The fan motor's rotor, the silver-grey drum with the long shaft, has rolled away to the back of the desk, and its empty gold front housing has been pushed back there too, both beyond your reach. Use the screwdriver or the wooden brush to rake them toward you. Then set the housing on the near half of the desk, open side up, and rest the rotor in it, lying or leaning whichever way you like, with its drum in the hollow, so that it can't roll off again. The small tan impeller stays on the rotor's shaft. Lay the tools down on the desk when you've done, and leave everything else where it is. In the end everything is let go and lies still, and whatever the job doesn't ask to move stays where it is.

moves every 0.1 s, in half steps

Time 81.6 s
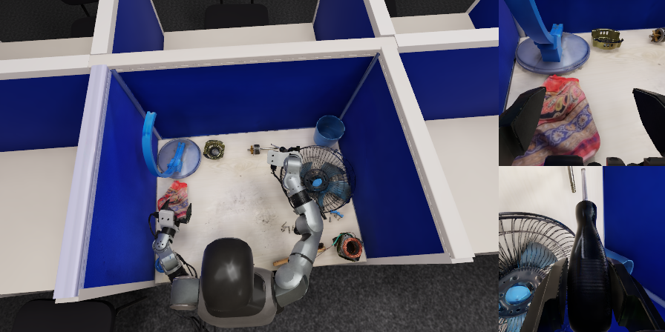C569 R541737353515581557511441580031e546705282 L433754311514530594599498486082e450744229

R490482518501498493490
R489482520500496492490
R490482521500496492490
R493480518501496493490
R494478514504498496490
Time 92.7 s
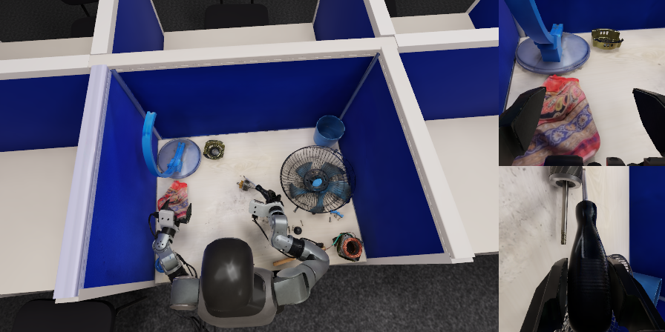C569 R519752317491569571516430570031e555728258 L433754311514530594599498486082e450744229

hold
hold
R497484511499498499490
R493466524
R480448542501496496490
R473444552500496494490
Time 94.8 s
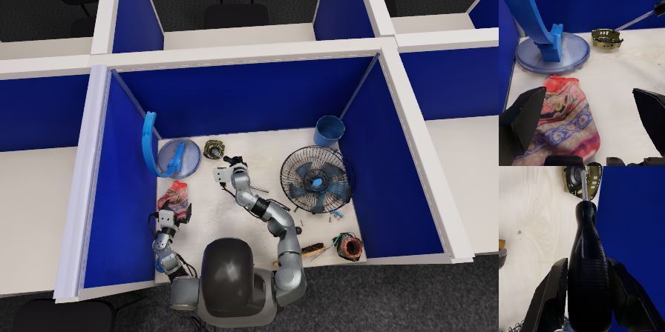C569 R488739346489574567488432573031e525711284 L433754311514530594599498486082e450744229

R487498515499500496490
R487494515499500496490
R487494515499498496490
R490494515
R491492514501500496490
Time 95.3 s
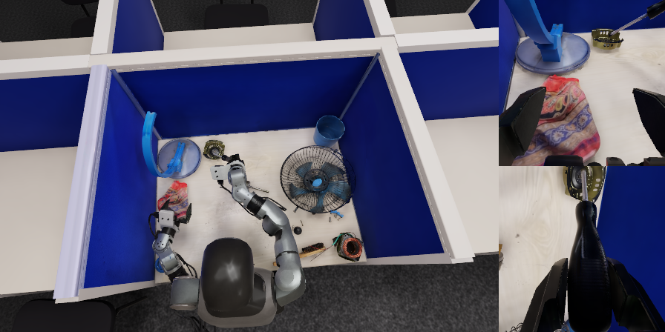C569 R486740348491576565485435574031e521709285 L433754311514530594599498486082e450744229

R493490510
R497490508
R497488506
R496486504
R494486506
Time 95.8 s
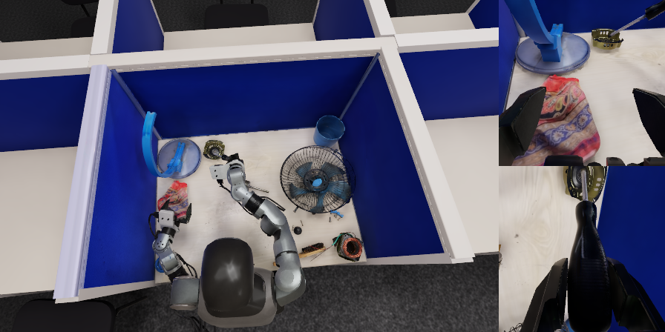C569 R486740349492576564485435574031e519708285 L433754311514530594599498486082e450744229

R494486506
R497490503
R499496501
hold
hold
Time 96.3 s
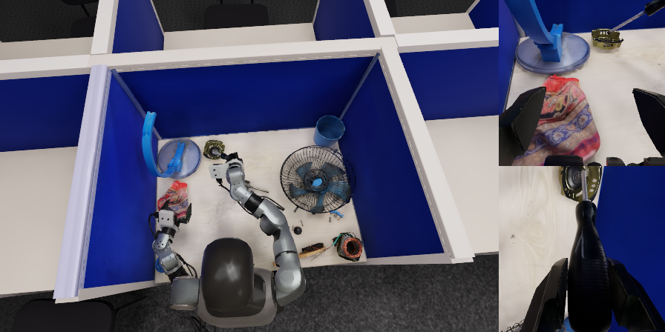C569 R485739349492575565485434574031e519708285 L433754311514530594599498486082e450744229

hold
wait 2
R500508500
R500516500
R501528499
R503540497
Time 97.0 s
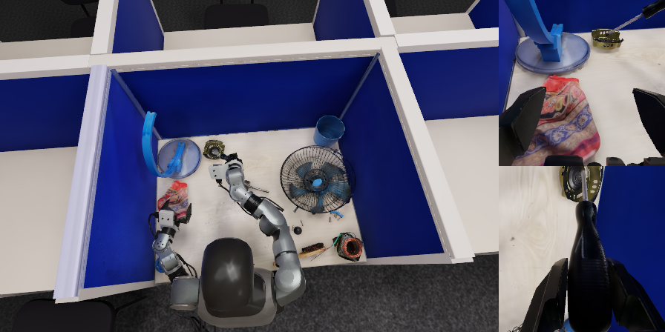C569 R485741350491575566485434573031e519709284 L433754311514530594599498486082e450744229

R506538489497498503490
R509534483499496504490
R513520468500490506490
R512508455500486506490
R517500446500486506490
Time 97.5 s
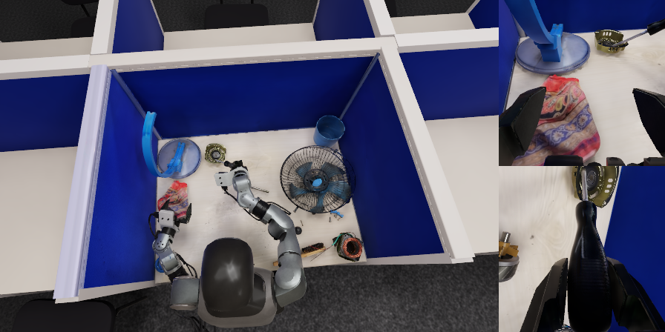C569 R489748344486576564483435574031e527715282 L433754311514530594599498486082e450744229

R515500441500484506490
R515498441500484506490
R517500441500484506490
R513498439500482508490
R517500441500484508490
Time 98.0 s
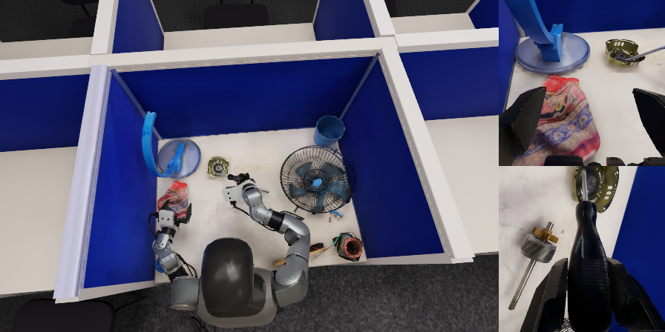C569 R493749331477576561477435573031e540721277 L433754311514530594599498486082e450744229

R515498441500484508490
R519496442500486508490
R519496442500484508490
R519496442500484508490
R516496442499484510490
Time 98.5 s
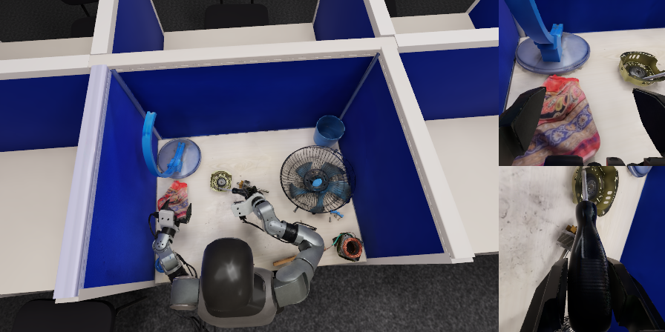C569 R498750318467575557472435570031e551723268 L433754311514530594599498486082e450744229

R515498441497484511490
R517500441499484510490
R517500441499484510490
R516500439499484510490
R513500442499484510490
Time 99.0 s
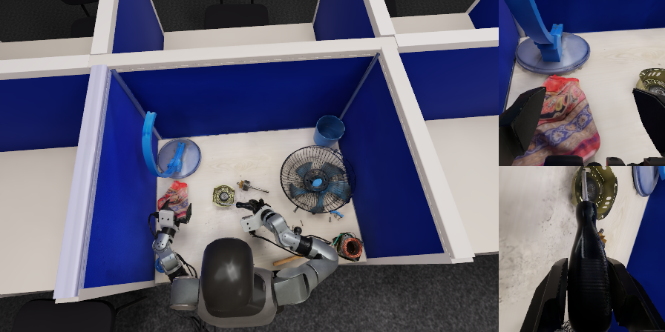C569 R503751306457574551468434568031e561722258 L433754311514530594599498486082e450744229

R506498458500488508490
R504498465499490507490
R504500467499492507490
R509502466497492506490
R504502470499492504490
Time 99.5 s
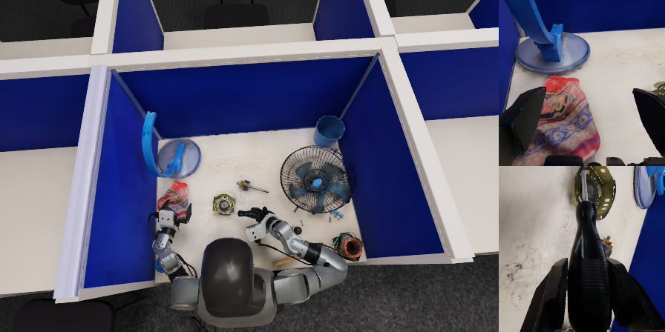C569 R504752299451573548466433566031e566720251 L433754311514530594599498486082e450744229

R503500477499496504490
R503502480497496503490e504504476
R506502480
R507502479499496501490
R509502480499496501490
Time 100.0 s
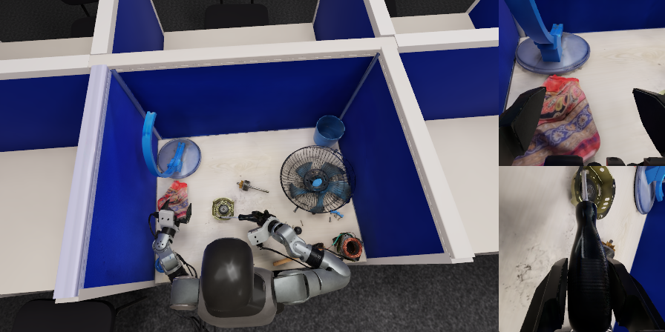C569 R505752296448572546465433565031e567719247 L433754311514530594599498486082e450744229

R506502480
R503502486
R501504487
R501504490
R503504489
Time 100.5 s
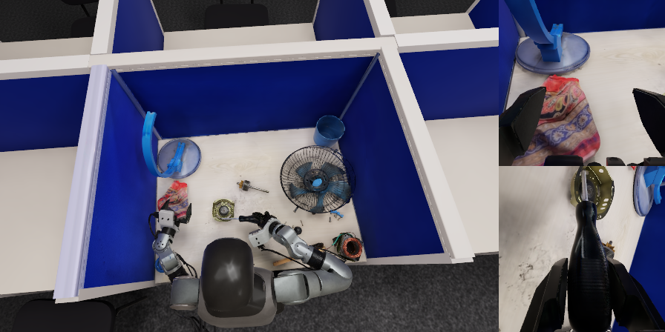C569 R505752295447571546464432564031e568718246 L433754311514530594599498486082e450744229

R503504489
R501504490
R501502493
R501502496
R501502496
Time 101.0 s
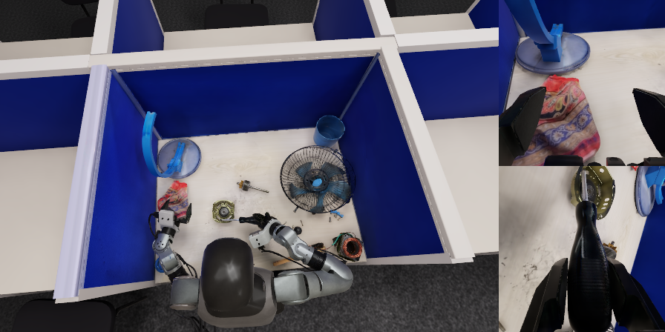C569 R506752294447572546465433565031e568718245 L433754311514530594599498486082e450744229

hold
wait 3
R507494504494500508490
R511486509490502515490
R515482513481506524490
R514480514479508530490
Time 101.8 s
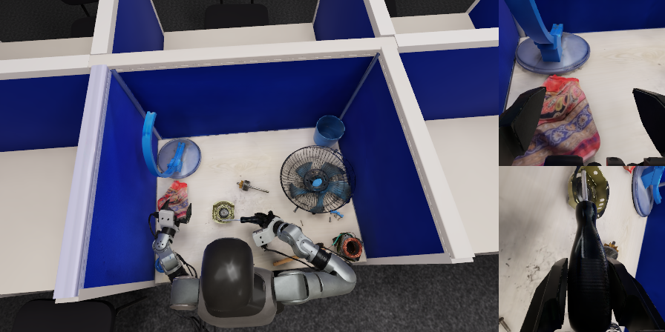C569 R507750294441570540471435571031e570716244 L433754311514530594599498486082e450744229

R508490506472510528490
R500500497467512527490
R493512487464512524490
R489520480460512522490
R489524474460512520490
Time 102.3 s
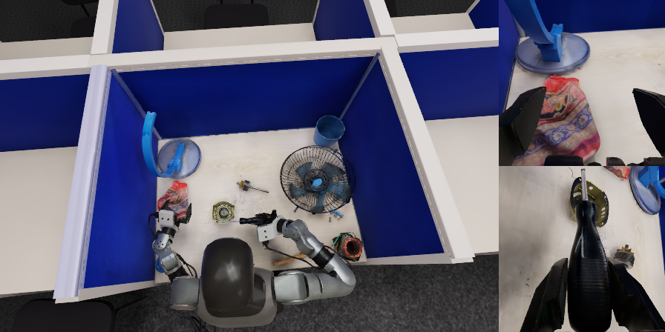C569 R506751292431567528488451586031e569717243 L433754311514530594599498486082e450744229

R489528472459512521490
R486528469459510521490
R485528467459510521490
R482536465459510521490
R483546463457512520490
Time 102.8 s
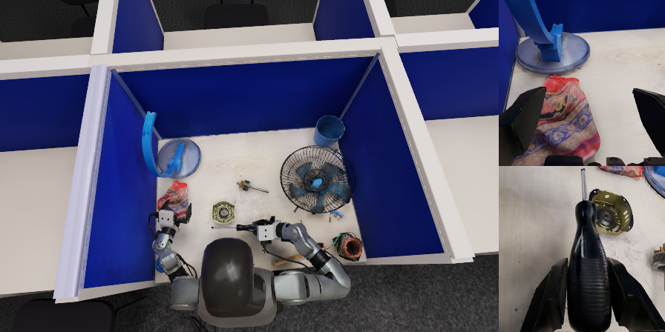C569 R503757285423562515501477597031e567721240 L433754311514530594599498486082e450744229

R485556467463510520490
R486554472470506518490
R490552476476504515490
R493536482483504508490
R496530484487502507490
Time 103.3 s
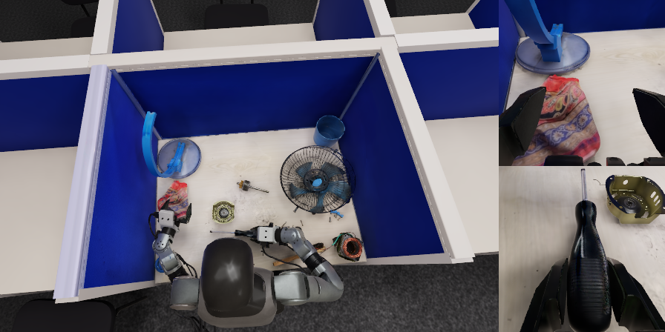C569 R501767280418556508507496600031e563726238 L433754311514530594599498486082e450744229

R494526489490502507490
R494526489491502506490
R493522490493500504490
R494518491493500504490
R494516491494500503490
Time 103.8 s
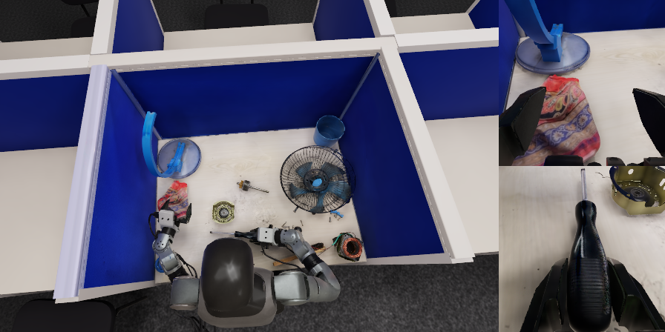C569 R500771279416554508510500600031e561728238 L433754311514530594599498486082e450744229

R496514493
R494514494
R497516494
R497512494499498501520
R496506496499498501520
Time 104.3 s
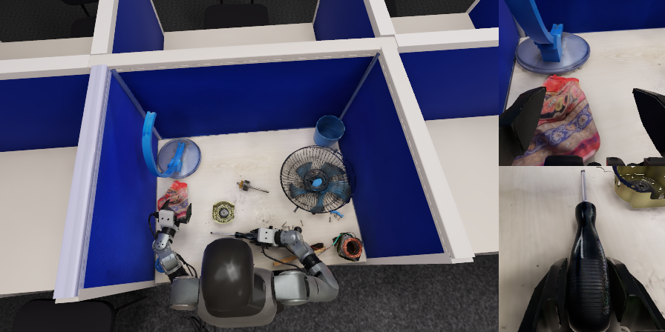C569 R500773279416553508510501600041e560729238 L433754311514530594599498486082e450744229

R496504496499498501517
R497504494
R497504494
R497504494
R499504496
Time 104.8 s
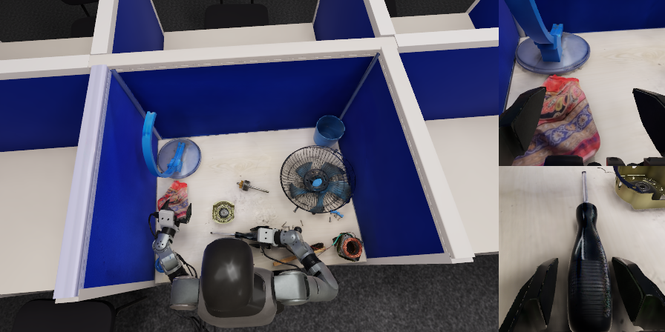C569 R500774279415553507509502600050e560729238 L433754311514530594599498486082e450744229

R497502497
hold
hold
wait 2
R500486500
R501472501
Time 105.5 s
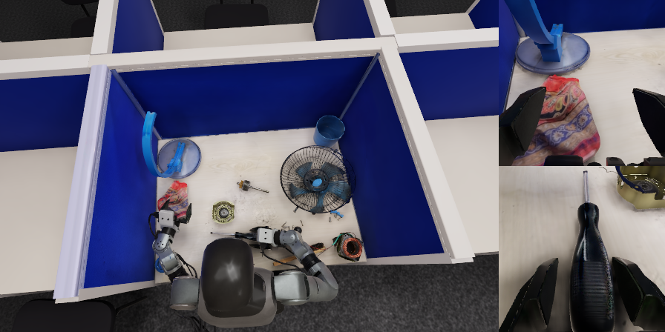C569 R500773278416553506509502600050e560729238 L433754311514530594599498486082e450744229

R499450507501500499505
R498434516500502500505
R497436534501504496506
R494442554501508493500
R494460571503510489500
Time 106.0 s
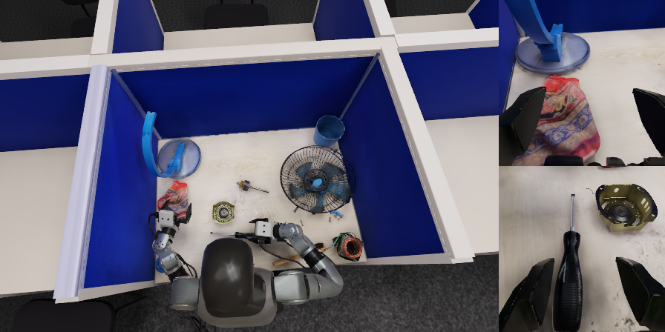C569 R499762285418557508510500599058e563726243 L433754311514530594599498486082e450744229

R495474578502512484500
R498484569500512486500
R501492569499512487505
R500496574499512484505
R501496572500512486500
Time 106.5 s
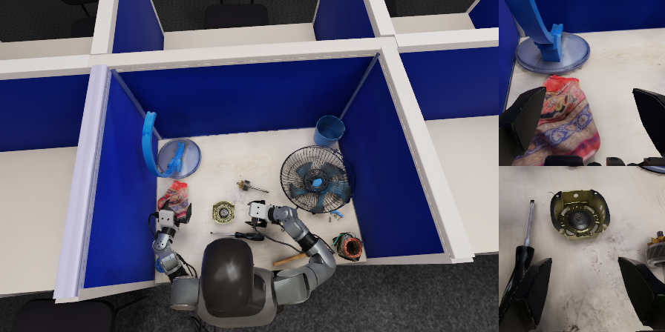C569 R497758301425564515517497599062e559726256 L433754311514530594599498486082e450744229

R502502574500512483500
R504508581502514482500
R504506578503512483500
R507510572503512483505
R507508567503510486505
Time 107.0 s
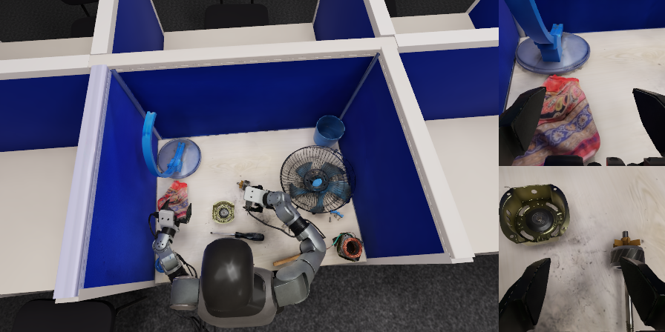C569 R496759316434572520523494597065e552723268 L433754311514530594599498486082e450744229

R504504561503510489500
R505504551503508489500
R504500538503506492500
R503496534504504493500
R503494531504504496500
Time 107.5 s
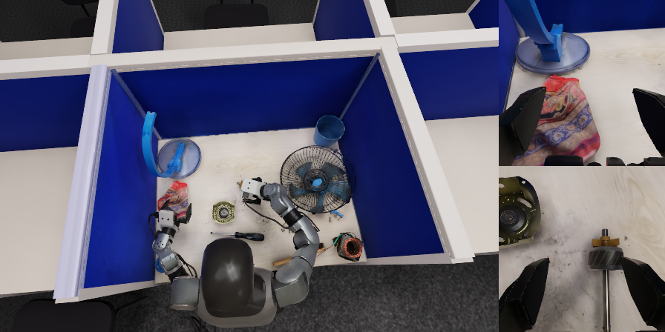C569 R496761323440577522527493596067e547722273 L433754311514530594599498486082e450744229

R501492530506504497500
R501492530506504497500
R500490528506502497500
R500490528504502496500
R501490527504502496500
